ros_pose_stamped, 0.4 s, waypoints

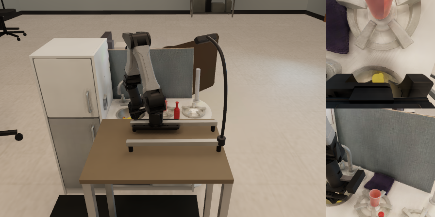R 294 136 -23, 9 -20 -98, -98 -17 -6, 50. Camera -962 -36 740, 87 1 -49, 0 -100 0
pose: {position: {x: 0.2939, y: 0.1363, z: -0.0229}, orientation: {x: 0.759, y: -0.641, z: 0.101, w: 0.046}}
gripper: {position: 0.0503}

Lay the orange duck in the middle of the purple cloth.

pose: {position: {x: 0.3033, y: 0.1360, z: -0.0325}, orientation: {x: 0.761, y: -0.639, z: 0.110, w: 0.033}}
gripper: {position: 0.0507}
